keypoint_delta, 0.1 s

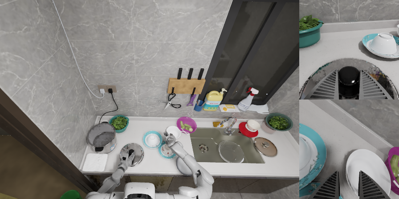R 216 1328 775, 3 71 70, 82 -42 38, 43. L -156 1358 614, 23 48 85, 96 0 -26, 45. Camera 1420, 1 71 70, 100 -2 0

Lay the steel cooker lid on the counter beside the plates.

R500500500500500500500500500 L500504502457498512544498488
